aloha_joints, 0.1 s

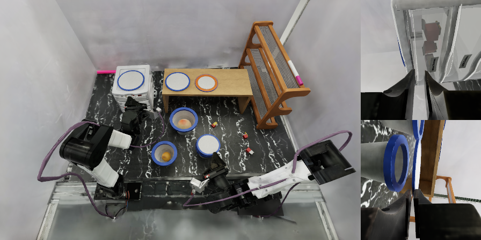R joints 108 68 15 -2 78 -35, 119 -115 127, 90 41 -18, 17 6 98, 4. L joints -18 96 23 67 -20 87, 405 267 151, 99 4 -11, -11 -1 -99, 10. Camera -122 11 846, 51 2 -86, 0 -100 -2
[-0.308, 1.678, 0.409, 1.163, -0.343, 1.525, 0.11, 1.891, 1.178, 0.263, -0.032, 1.358, -0.616, 0.05]

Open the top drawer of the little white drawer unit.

[-0.308, 1.678, 0.409, 1.162, -0.342, 1.525, 0.00, 1.886, 1.237, 0.248, 0.044, 1.337, -0.621, 0.00]
